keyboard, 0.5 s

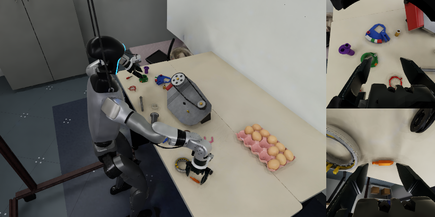R 130 846 496, -12 98 -14, 80 1 -60, 60. L -135 780 1174, 71 70 10, 15 -1 -99, 66. Camera 863, 0 67 74, 100 0 0

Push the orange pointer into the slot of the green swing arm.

R> f3 s1 z2 L> x1
